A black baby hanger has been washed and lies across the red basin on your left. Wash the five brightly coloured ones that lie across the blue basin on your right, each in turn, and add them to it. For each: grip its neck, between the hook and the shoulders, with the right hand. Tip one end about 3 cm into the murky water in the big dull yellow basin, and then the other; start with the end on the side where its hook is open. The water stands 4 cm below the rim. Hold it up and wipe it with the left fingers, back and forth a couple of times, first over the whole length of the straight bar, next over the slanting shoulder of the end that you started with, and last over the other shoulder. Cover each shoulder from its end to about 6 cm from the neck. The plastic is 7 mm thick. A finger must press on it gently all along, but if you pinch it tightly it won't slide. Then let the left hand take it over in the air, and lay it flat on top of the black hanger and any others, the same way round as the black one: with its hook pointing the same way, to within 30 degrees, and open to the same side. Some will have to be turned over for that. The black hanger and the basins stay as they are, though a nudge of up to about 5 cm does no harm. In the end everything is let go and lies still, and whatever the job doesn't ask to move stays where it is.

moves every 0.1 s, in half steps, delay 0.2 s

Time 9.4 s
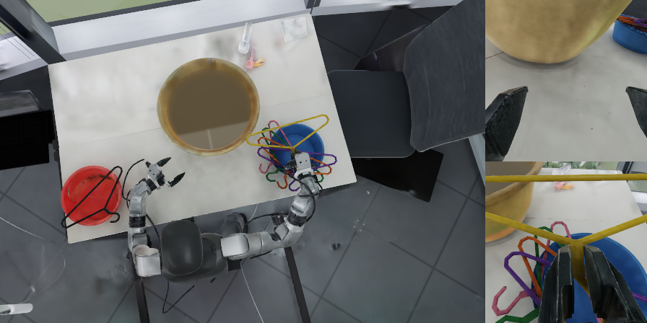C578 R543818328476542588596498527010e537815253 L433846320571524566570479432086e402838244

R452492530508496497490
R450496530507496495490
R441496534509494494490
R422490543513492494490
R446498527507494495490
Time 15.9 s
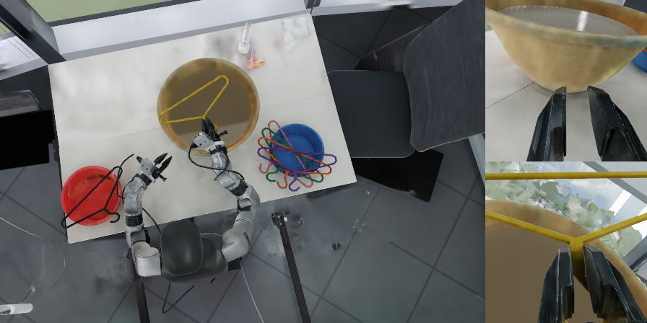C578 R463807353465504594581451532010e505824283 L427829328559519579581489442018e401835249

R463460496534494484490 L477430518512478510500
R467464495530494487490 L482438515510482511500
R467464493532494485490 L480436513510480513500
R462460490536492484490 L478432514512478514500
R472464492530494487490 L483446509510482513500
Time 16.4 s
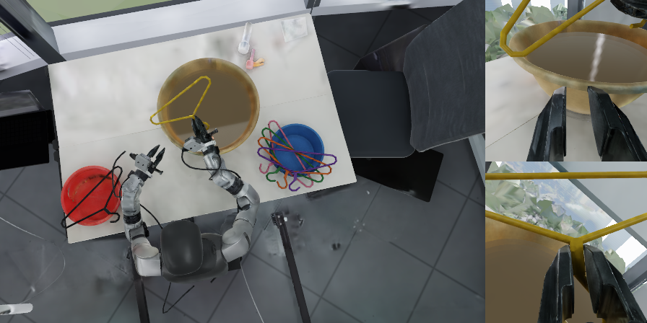C578 R455803353458491591572436527010e504823285 L424815332546516587589499453018e401832255

R470464491530492487490 L481450507510480513500
R466462487536492484490 L477442510511476517500
R457458483542488481490 L477428510515472520500
R456460479544486481490 L475434510515472520500
R460460478544486481490 L477440510516472522500
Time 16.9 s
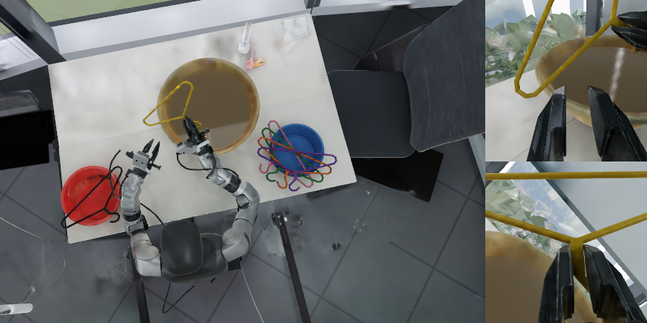C578 R447799351450479584562423518010e504821286 L421801334532511594593511466018e401827261

R460462476542486481490 L479444509518472522500
R475468484530492487490 L483462505512480514500
R479472485527492490490 L485466504510482513500
R481472485527492492490 L486466504512484512500
R479470483527492490490 L486462504512482514500
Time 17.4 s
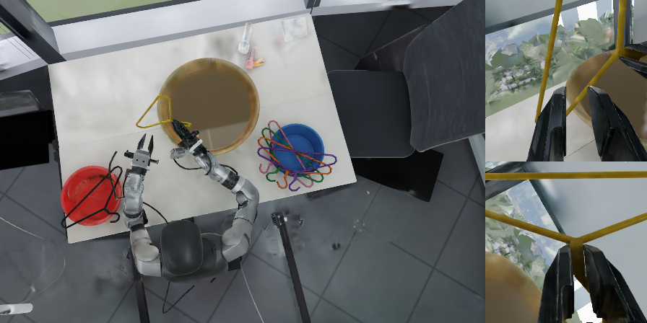C578 R439795348437468571549413503010e503818288 L418790335516503599595526484018e402822266

R486474488519494495490 L488474504509488509500
R491474491517496495490 L488474504509488509500
R493474491518496497490 L486478502507488507500
R490472489520494497490 L488476502509488509500
R492474489518494497490 L488478502509488507500
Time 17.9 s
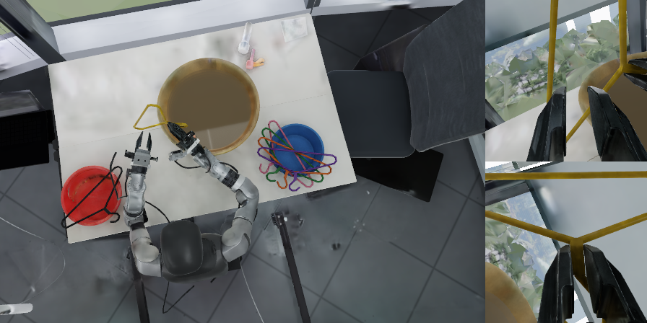C578 R436793346431465563542409495010e503816289 L418785336508498600594533493018e402820267

R493474491517496495490 L488476504509490509500
R493474491518496497490 L488474504509490509500
R495474495512498500490 L490480504507492505500
R500478498509500503490 L490490502503492504500
R502478498507500503490 L492492501
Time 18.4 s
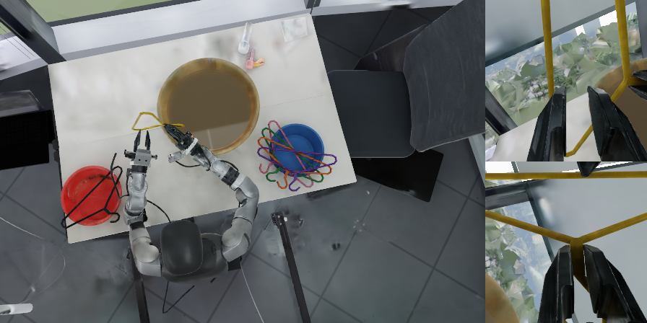C578 R433792344426463556538408489010e502814290 L417781336503493600593538500018e402818268

R502478498507500503490 L494494501
R502478498505500503490 L492492501
R502478500505502503490 L492492501
R502482502 L494494501
R500486500 L494498501
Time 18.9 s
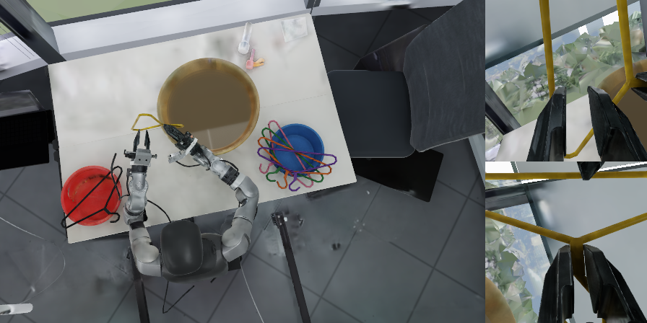C578 R433791344426462555537408488010e502814290 L416781336502492600592539502018e402818269

R497492496
hold
hold
hold
hold
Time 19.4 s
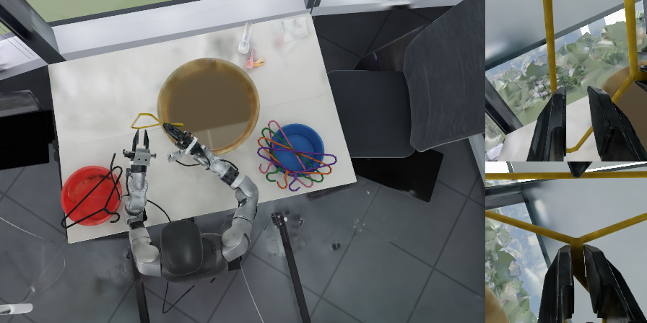C578 R433789344427461555538409486010e502814290 L416780336501492600592539503018e402817269

hold
L509458494506502499500
L519418491512502498500
L524394486514502498500
L524400488512502498500
L523402490510502498500
L523404492510502498500
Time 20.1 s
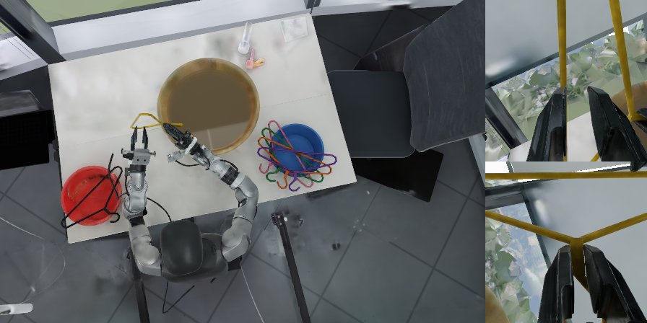C578 R433789344427461555538409486010e502814290 L419764334501482598592539506018e404808274

L516442510
L508480525
L503502530
L506500523
L507498519
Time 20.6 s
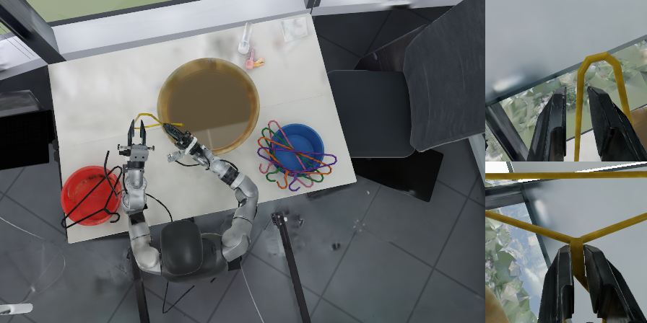C578 R433789344427461555538409486010e502814290 L421748334501477597592538509018e407796277

L507498519
L507496519
L509496517
L508498511
L507500505
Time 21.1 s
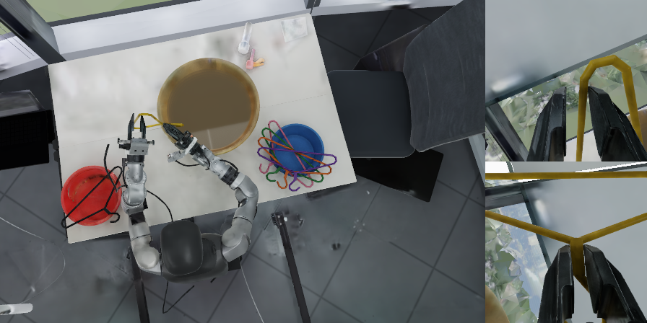C578 R433789344427461555538409486010e502814290 L421748338501477597592538508018e408795277

L508500501
L508500501
L508500501
L508500501
L506500499
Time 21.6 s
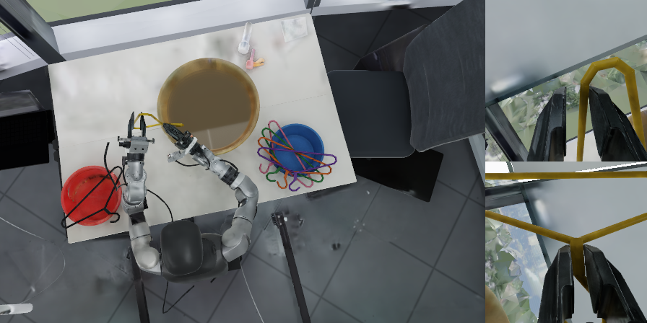C578 R433789344427461555538409486010e502814290 L421748339501477597592538508018e408795277

hold
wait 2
L490496502498502498500
L478492503496500499500
L467520509494498499500
L461550512491496497500
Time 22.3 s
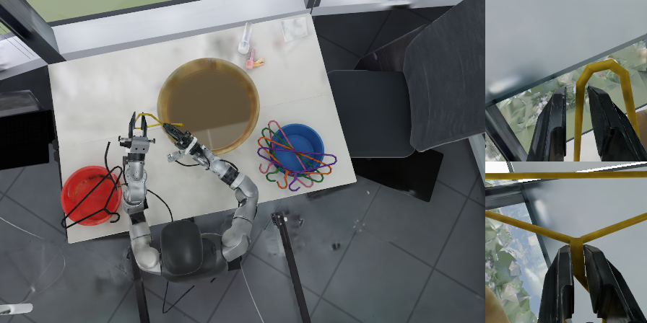C578 R433789344427461555538409486010e502814290 L422747339502478597592538507018e408795277

L456572513491494497500
L457574511491494497500
L461566508496494499500
L463564508496494499500
L461564508496494499500
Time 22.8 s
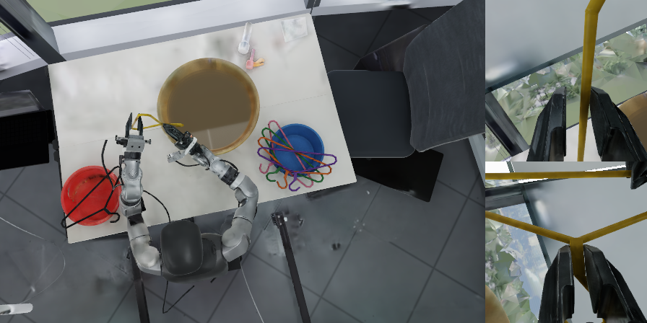C578 R433789343426461555538409486010e502814290 L416760343501485599592538505018e404802275

L463560508496494499500
L463560508496494499500
L461562508496494499500
L463562510496494499500
L461564510496494499500
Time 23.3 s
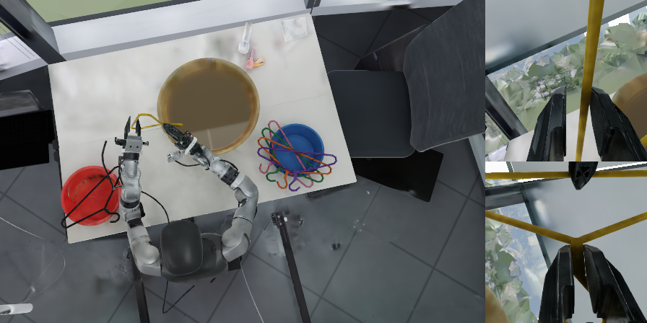C578 R433789344427461555538409486010e502814290 L409776345498491600592538505018e401812271

L459566511494494499500
L459564511494494499500
L459564511494494501500
L457568511494494501500
L457566509494494501500
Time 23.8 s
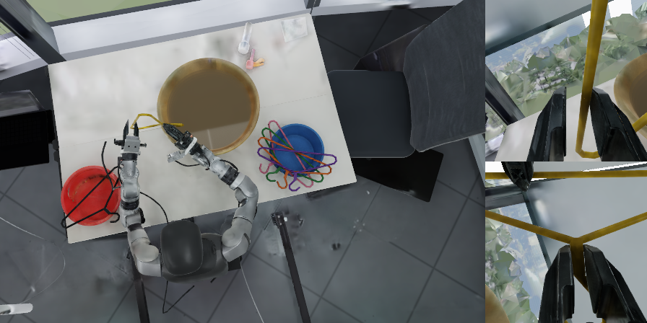C578 R433789344426461555538409486010e502814290 L403792348496497600593537505018e400820266

L457566509494494501500
L455568509494494499500
L476518500500496500500
L496464490504496501500
L520418483508498501500
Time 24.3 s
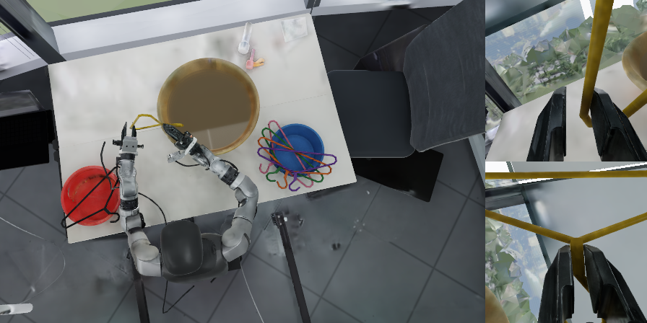C578 R433789343426461555538409486010e502814290 L396806350495501600593537504018e399823263

L535386478514502502500
R500504502 L541378475516502499500
R500506502 L540382473514502500500
R500504502 L540384473514502500500
R500504502 L541386475514502500500
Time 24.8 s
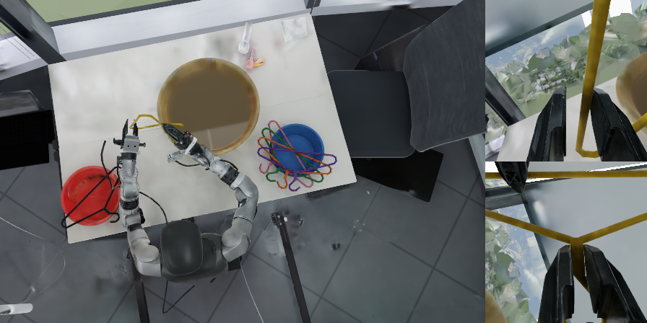C578 R433789343426460554539409486010e502814290 L404788348497495600592538505018e400818267

R501504504 L541388475514502498500
R503504504 L539390478512502498500
R502504502 L539392478512502500500
R502504502 L535396480510502500500
L528406483508500499500
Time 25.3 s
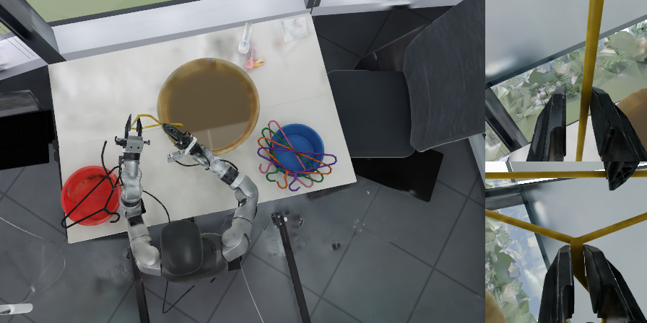C578 R433789343426460554539409486010e502814290 L415761342501484599592538505018e404804274

L520420487506500499500
L494482499500496498500
L469534509498494498500
L470534505
R500492498 L466544505498494498500
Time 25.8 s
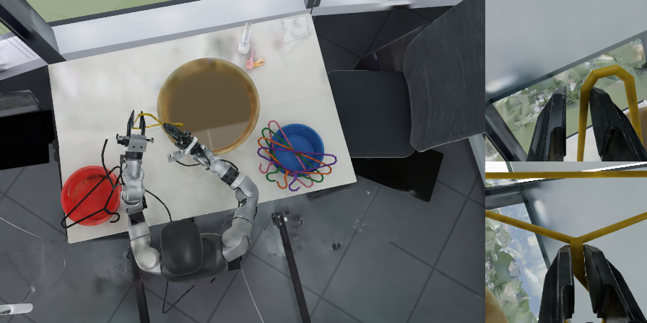C578 R433790344426461555538408486010e502814290 L421747340504480598592538504018e408793277

R500490498 L463554508496494499500
R500490498 L455570511493492497500
R500492498 L457568509494492499500
R500494498 L457570509494492499500
R498496498 L457566509496492499500
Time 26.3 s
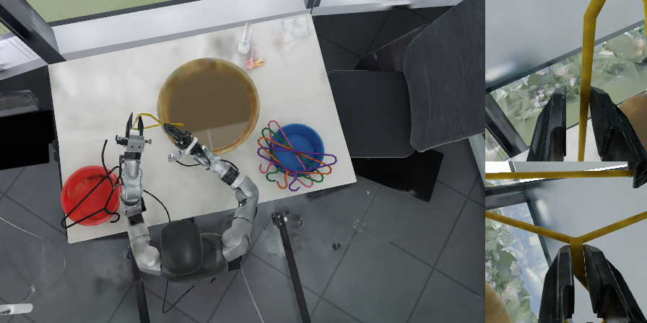C578 R433790344426461555538408486010e502814290 L416761343502485599592538504018e404803275

L459564509496492499500
L459564509496492499500
L459564509496494499500
L457566511496494499500
L457568511494494499500
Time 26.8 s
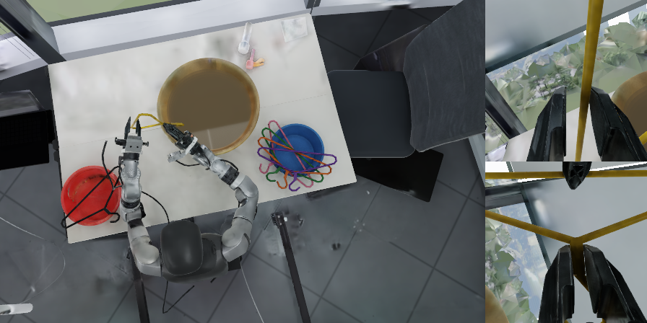C578 R433789344427461555538409486010e502814290 L409778345498491600593538505018e401813270

L457570511494494501500
L457570511494494501500
L455570511494494501500
L455568511494494499500
L455568509494492499500
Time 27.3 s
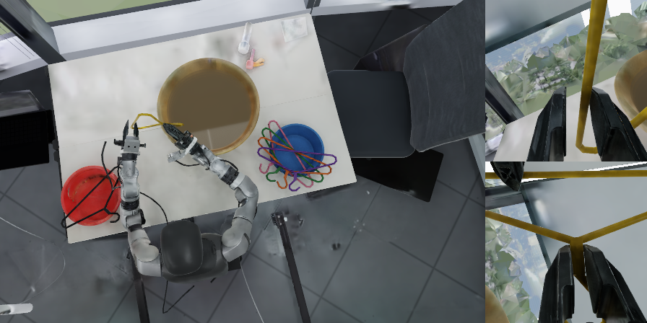C578 R433789344427461555538409486010e502814290 L402794348496497600593537505018e400821265

L453570510494492499500
L464548506496494501500
L487496496502496500500
L502454488504496501500
L517418481508498501500
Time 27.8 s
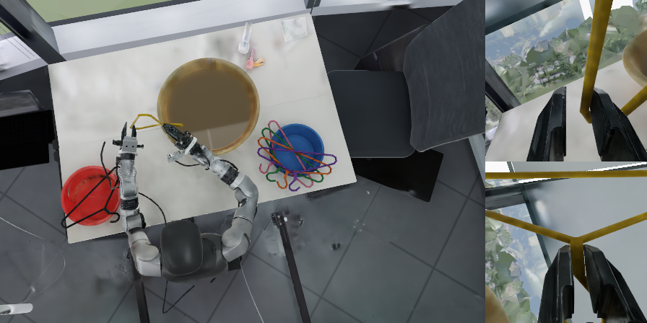C578 R433789343426461555538409486010e502814290 L396807351495501600593537504018e399824263

L533388479514502502500
L541382475514502500500
R500504502 L541384475514502500500
R500504502 L539386476514502500500
R500504502 L541388475514502500500
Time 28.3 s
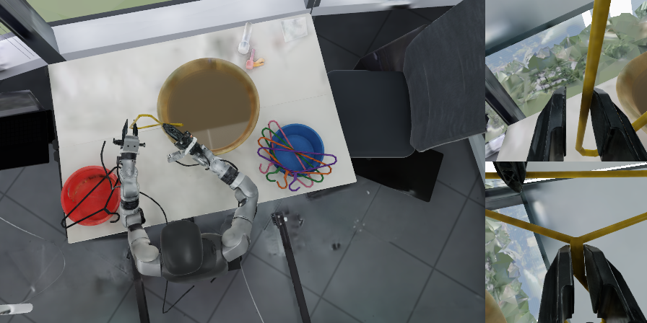C578 R433789343426460554539409486010e502814290 L403789348497495600592538505018e400818267

R502506502 L541390475512502500500
R502504502 L541390477512502500500
R502504500 L537394478512502500500
L535396480510502498500
L526410484508500499500
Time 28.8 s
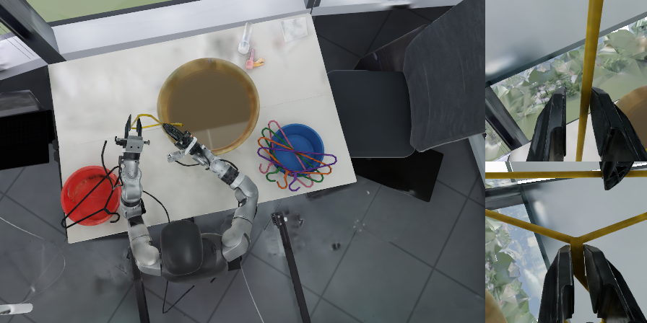C578 R433789343426460555539409486010e502814290 L414763343501485599592538505018e404805274

L520418487508500499500
L515466492
L515498494
L505526471
R497496496 L496546452498498502500
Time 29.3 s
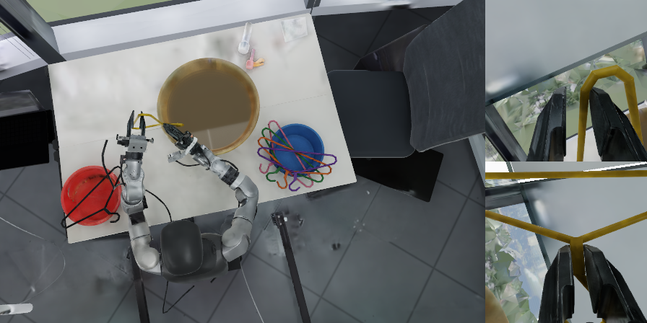C578 R433789344427461555538409486010e502814290 L422746339504479598592538505018e408793277

R495494497 L489550443499498504500
R495496497 L491556467502500510500
R498496498 L493570493502502514500
R498496498 L495576507503504518500
L501570508507508519500
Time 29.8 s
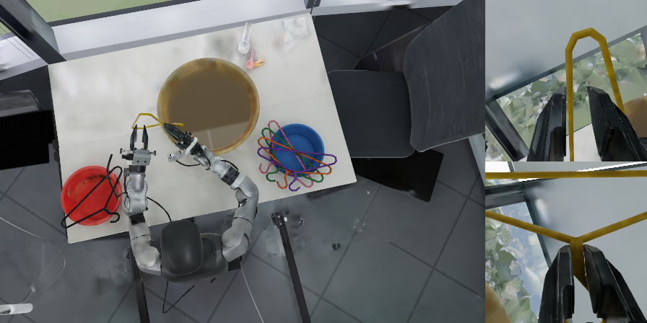C578 R434790344427461556538409486010e502814290 L421757332503479598591542506018e405802275

L500570510507508521500
L498570511507506521500
L500566510509506521500
L496570513507506519500
L496568513507504519500
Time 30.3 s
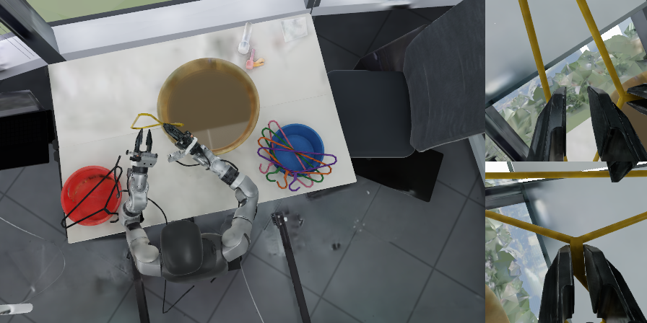C578 R433789344426461555538409486010e502814290 L421775335511479597584554502018e399817266

L495542507506502513500
L495534505506502511500
L491532506504500510500
L489536506502500510500
L491530506501500508500
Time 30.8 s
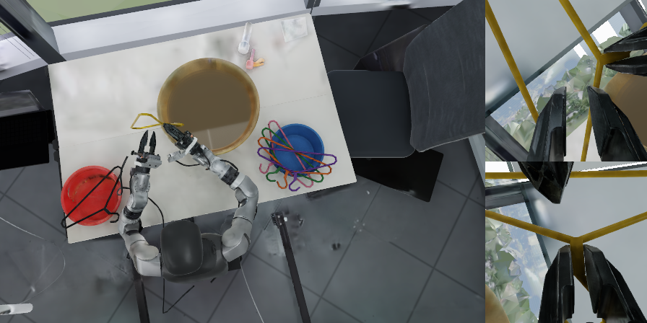C578 R433789344427461555538409486010e502814290 L421788337518477596578563501018e396824259

L490524504503500506500
L490520504
L490518502503498504500
L490518502
L490520502501498504500
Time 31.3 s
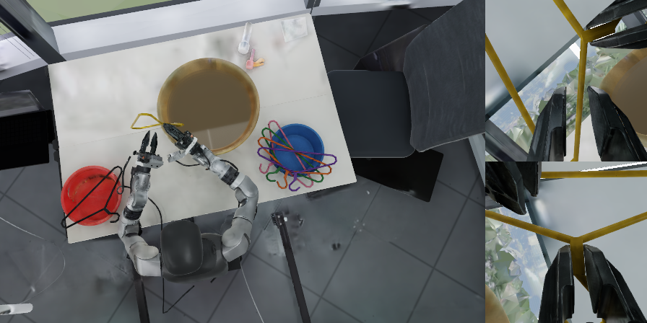C578 R433789344427461555538409486010e502814290 L421794338521477595575566500018e396826257

L488516502
L490510500
L490506500
L490504500
L490502500
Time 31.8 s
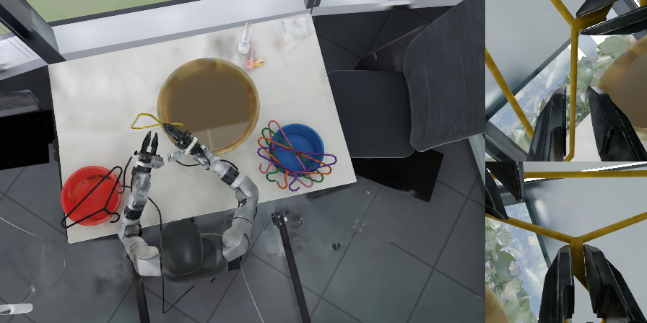C578 R433789344427461555538409486010e502814290 L421796338522477595573568500018e396827256

L490502500
L489502498
L490500500
L492498499
L496496499
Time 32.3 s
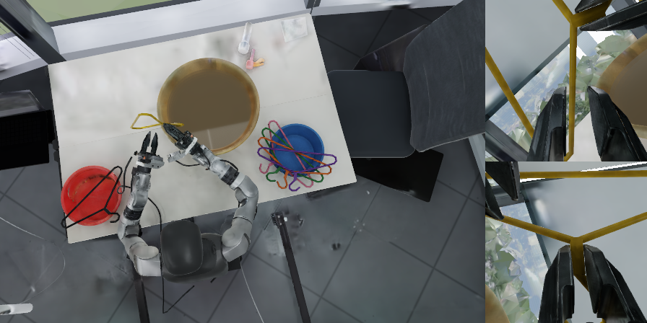C578 R433789344427461555538409486010e502814290 L421797338521477595573568500018e395827255

hold
hold
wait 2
L508492527
L515484556
L519484566
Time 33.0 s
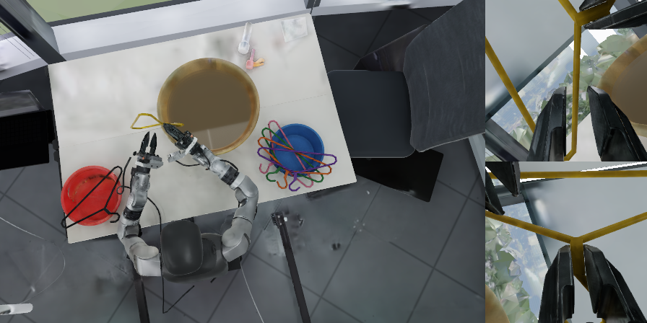C578 R433789344427461555538409486010e502814290 L420796338520476595573568501018e396827256

L507494541
R493504491502494500490 L487494518
R500504502 L471512509498498500500
R503504504 L455532509496496499500
R503502506 L463532508
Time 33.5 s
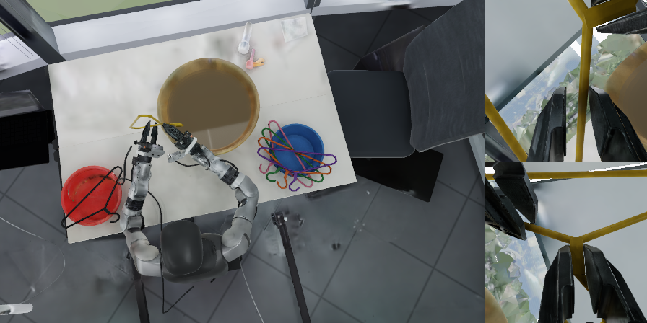C578 R433789343426460554539409486010e502814290 L420794347520477595573568501018e398823262

R505502505 L457536509496496499500
R503502504 L451542510496494499500
R503502504 L437554512494492499500
R503502504 L435556512494492499500
L435556512494492499500
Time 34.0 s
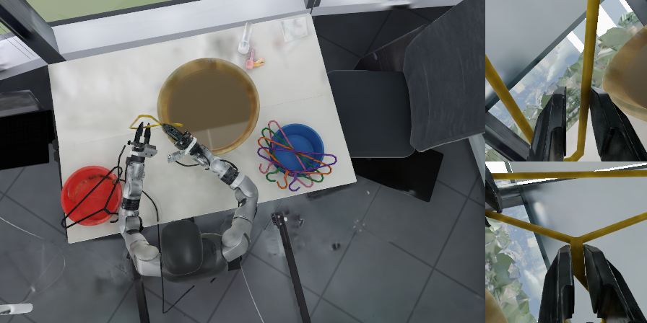C578 R433789343426460554539409486010e502814290 L411803349517481597573568501018e397824260

L453540508496494499500
L496494499502498500500
L531454493504502499500
L563422488508506499500
L591400484514512500500
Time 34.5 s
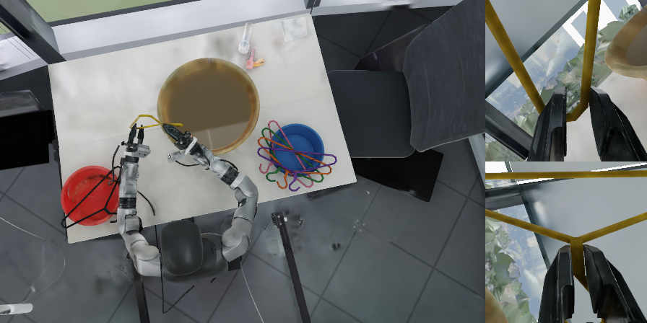C578 R433789343427459554539409486010e502814290 L404811350514484598573568500017e397824260

R498504500 L591402484514512500500
R498506500 L587408484514512500500
R500504500 L531462493508504499500
L486508502502498500500
L470522505
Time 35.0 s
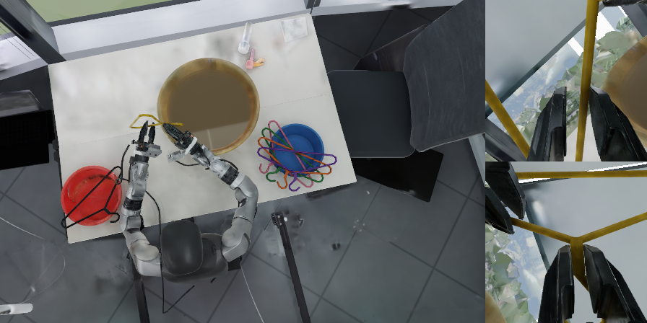C578 R433789344427459555539409485010e502814290 L419795347520479596573568500017e398823262

L451536510496492501500
R502496500 L441544511496490499500
R502496500 L431554513494490499500
L447538510496492499500
L449538508496492501500
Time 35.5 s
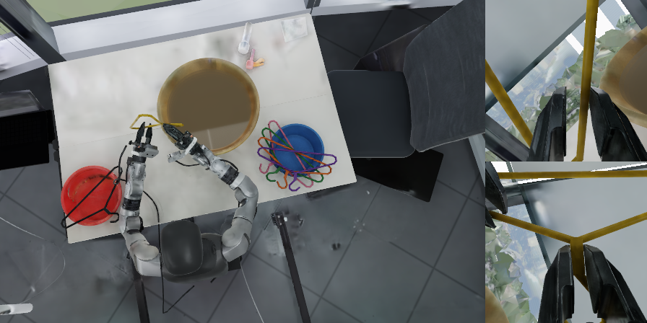C578 R433789343426460555539409486010e502814290 L413802349518481596573568500018e397824260

L443544509496490499500
L449538508496492499500
L490496502500496500500
L528456496506502501500
L559424489510506500500
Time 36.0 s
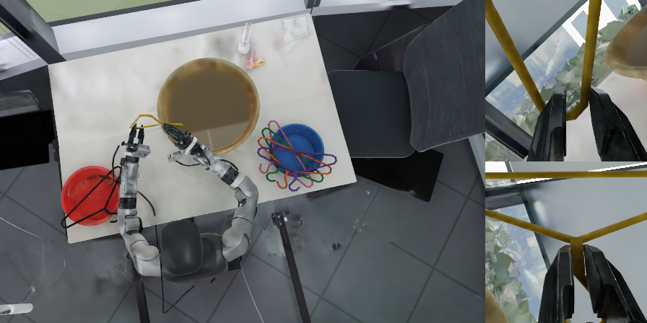C578 R433789343426460555539409486010e502814290 L404811350514484598574568500017e397824260

L584404483514510502500
R496504499 L589404484514510500500
R496504499 L585408485514510500500
R498504498 L557450487510506500500
R498502498 L535486488508502501500
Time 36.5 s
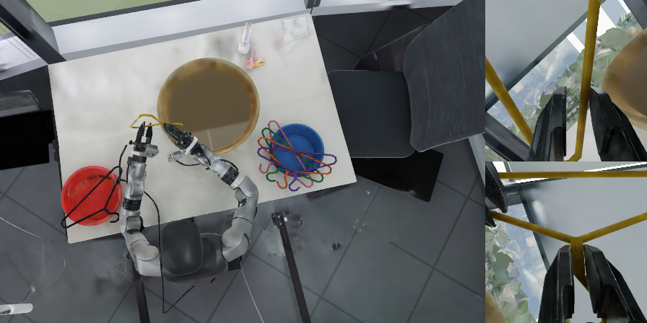C578 R433789344427459555539409485010e502814290 L416798348518480596574567500017e398824261

L513506468500502488500
L504514449492500473500
R500494498 L494474452486500464500
R500494498 L491432469488500461500
R500494498 L499420482484502460500
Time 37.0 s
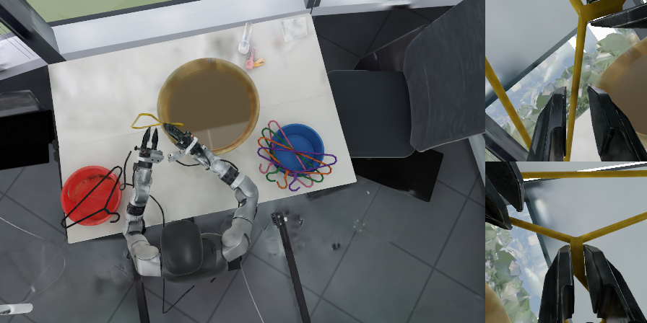C578 R433790344427461556538409486010e502814290 L420797342516479596579561500018e399826260

R500496498 L506426485482502460500
L524440486480502461500
L543452489480500461500
L562462492478500463500
L570466493478500465500
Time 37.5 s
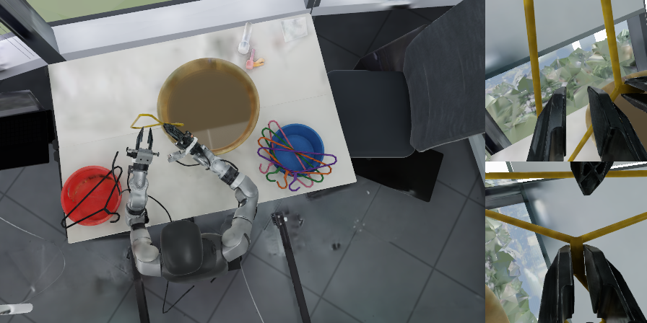C578 R433790344427460555539409486010e502814290 L421778337510484598594534496018e404820268

L546484525478498465500
L520502560478498465500
L491510556484496478500
L483504531493498491500
L492468503502502500500
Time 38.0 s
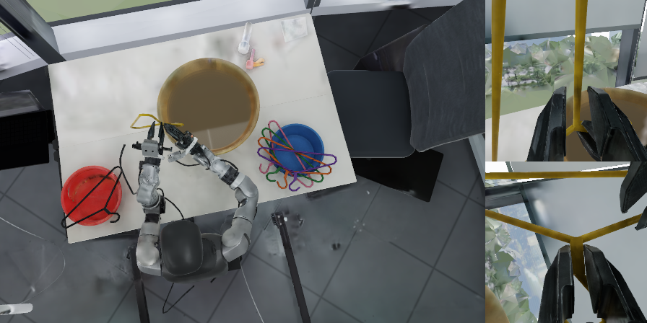C578 R433790344427460555539409486010e502814290 L430772341506496600600505494018e420810278

L497434492505500503500
L497398484509498503500
R505506507 L499382480511498502500
R505506507 L497394484508498501500
R505506507 L498410488506498501500
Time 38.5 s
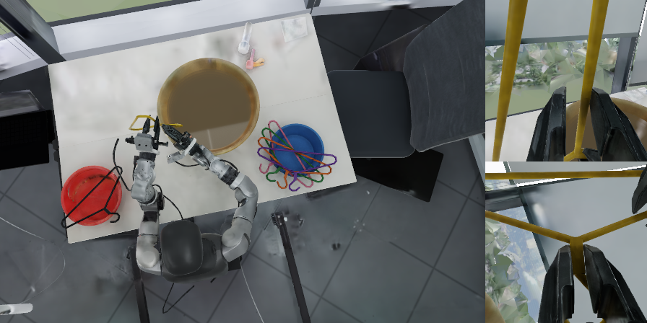C578 R432788343426459553540409485010e502814290 L428760342508494600600503493018e421801280

R505506507 L498478500500496502500
R503504506 L495536509496496503500
R503502504 L497548509497496505500
R502492500 L502558510495496505500
R502488498 L504570514493496505500
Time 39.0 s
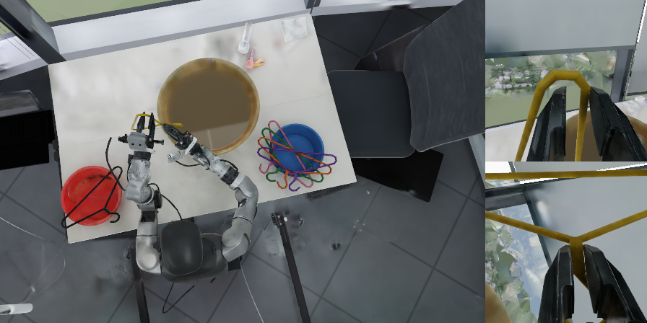C578 R433791344426462555537408487010e502814290 L428751340508491599600501493018e421793280

R502488498 L503588518491496506500
R502490498 L502558510495496507500e487542494
R500492498 L502558510495496507500e487542492
R502490498 L504572514491498506500
R500494498 L502566512492496503500
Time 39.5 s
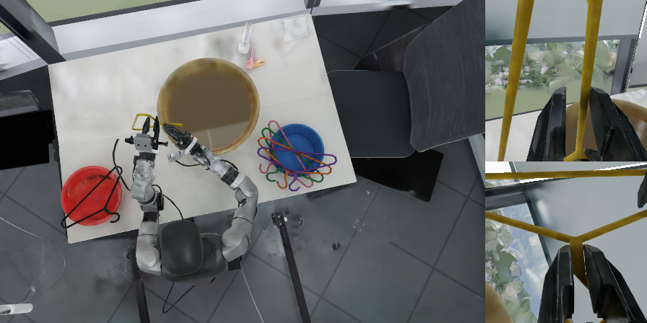C578 R433791344426461555538408486010e502814290 L428765343508494600600502493018e420804279

R502494500 L502502502497496505500
R502494500 L501448492503498504500
L498404486507498503500
R496516501495500495490 L493378481512496502500
R499518504493500495490 L493380481511496502500
